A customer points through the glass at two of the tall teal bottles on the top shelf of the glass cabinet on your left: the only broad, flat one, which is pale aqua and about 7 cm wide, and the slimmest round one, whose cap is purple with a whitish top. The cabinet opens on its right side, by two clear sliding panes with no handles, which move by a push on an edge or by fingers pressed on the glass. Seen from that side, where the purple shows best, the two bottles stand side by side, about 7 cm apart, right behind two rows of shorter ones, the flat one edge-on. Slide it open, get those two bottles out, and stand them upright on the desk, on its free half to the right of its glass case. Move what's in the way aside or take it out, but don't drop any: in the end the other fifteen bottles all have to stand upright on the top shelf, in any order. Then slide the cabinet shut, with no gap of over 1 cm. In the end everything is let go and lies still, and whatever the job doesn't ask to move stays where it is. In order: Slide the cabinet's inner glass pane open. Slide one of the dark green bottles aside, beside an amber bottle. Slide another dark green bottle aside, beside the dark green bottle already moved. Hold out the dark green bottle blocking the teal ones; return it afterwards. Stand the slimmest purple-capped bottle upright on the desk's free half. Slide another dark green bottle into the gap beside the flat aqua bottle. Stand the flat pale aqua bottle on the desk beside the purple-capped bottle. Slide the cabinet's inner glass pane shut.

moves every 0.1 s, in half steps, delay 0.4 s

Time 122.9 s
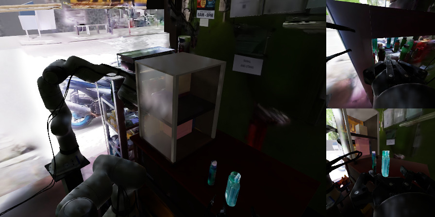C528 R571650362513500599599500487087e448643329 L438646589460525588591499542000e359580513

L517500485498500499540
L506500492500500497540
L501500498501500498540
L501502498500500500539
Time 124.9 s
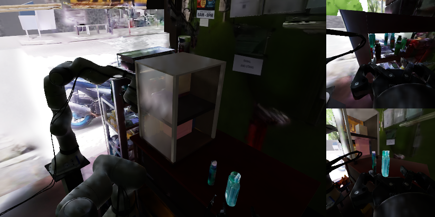C528 R571650362513500599599500487087e448643329 L448647579459525588591500542088e368582514

hold
hold
hold
hold
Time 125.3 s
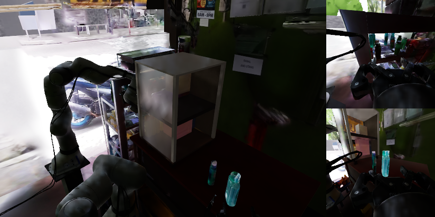C528 R571650362513500599599500487087e448643329 L448647579459525588591499542088e368582514

done
